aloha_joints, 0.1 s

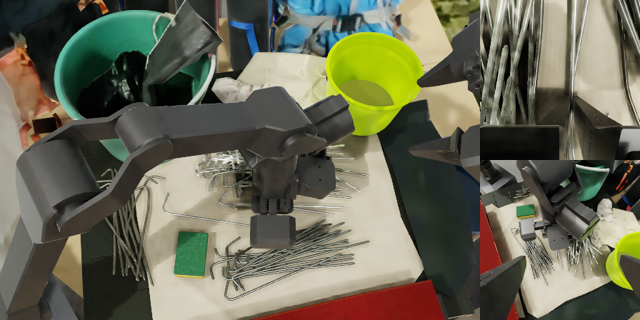R joints -1 63 74 -59 -4 -4, 123 -130 283, 25 62 -75, 93 -38 0, 86. L joints -5 122 88 -55 1 33, 152 22 13, -1 -1 -100, -99 17 1, 2. Camera -149 113 768, 45 -6 -89, -14 -99 0
[-0.085, 2.134, 1.529, -0.956, 0.014, 0.568, 0.02, -0.021, 1.099, 1.294, -1.038, -0.068, -0.072, 1.00]

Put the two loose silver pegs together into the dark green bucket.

[-0.086, 2.118, 1.537, -0.974, 0.010, 0.567, 0.00, -0.021, 1.099, 1.294, -1.038, -0.068, -0.072, 1.00]
